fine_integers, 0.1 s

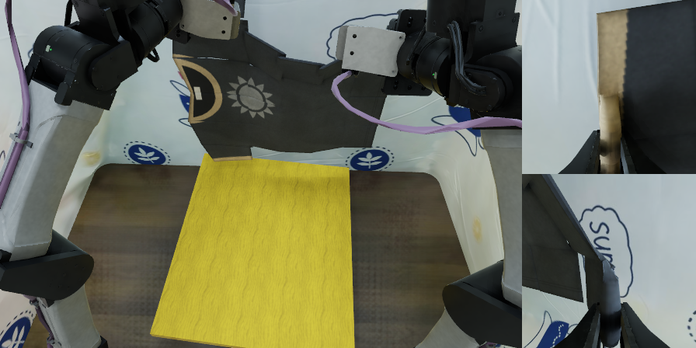R 382 -191 517, 90 9 -42, 42 -3 91, 12. L 448 103 581, 96 -26 -4, 1 19 -98, 11. Camera -82 -17 807, 60 2 -80, 4 -100 0
38153,-19086,51727,15209,15702,10687,1158,44772,10257,58084,-9444,14986,-12478,1127

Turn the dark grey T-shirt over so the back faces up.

38141,-19092,51765,15209,15703,10687,0,44787,10249,58081,-9449,14990,-12477,0
